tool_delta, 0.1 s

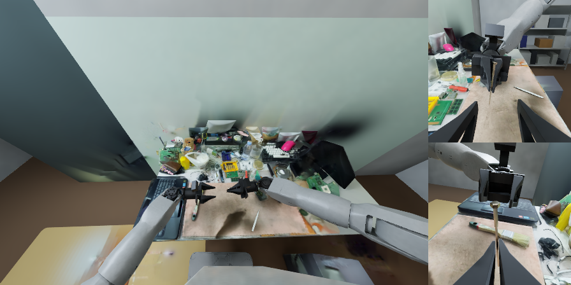R 84 666 267, -99 7 -15, -16 -12 98, 4. L -2 641 248, 100 0 5, 5 0 -100, 46. Base. Camera 801, 0 72 69, 100 0 0

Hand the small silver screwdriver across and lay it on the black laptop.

R502494507491505509496 L499500518500500500499 B500500500
